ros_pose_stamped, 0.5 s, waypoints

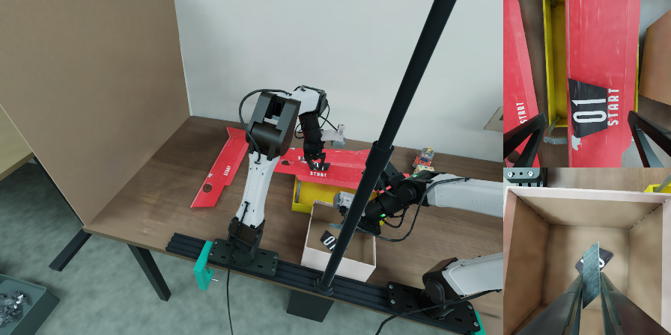R 136 -27 105, -2 49 -87, 100 2 -1, 16. L 367 79 155, 1 -36 -93, -100 -6 2, 93. Camera -355 126 725, 72 20 -67, 27 -96 0
right_pose: {position: {x: 0.1357, y: -0.0266, z: 0.1049}, orientation: {x: -0.678, y: -0.690, z: -0.175, w: 0.184}}
right_gripper: {position: 0.0159}
left_pose: {position: {x: 0.3665, y: 0.0792, z: 0.1553}, orientation: {x: 0.717, y: -0.672, z: 0.129, w: 0.133}}
left_gripper: {position: 0.0932}

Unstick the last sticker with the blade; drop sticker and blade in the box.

right_pose: {position: {x: 0.1359, y: -0.0267, z: 0.1048}, orientation: {x: -0.678, y: -0.690, z: -0.175, w: 0.184}}
right_gripper: {position: 0.0005}
left_pose: {position: {x: 0.3621, y: 0.0675, z: 0.1301}, orientation: {x: 0.728, y: -0.659, z: 0.123, w: 0.143}}
left_gripper: {position: 0.0936}
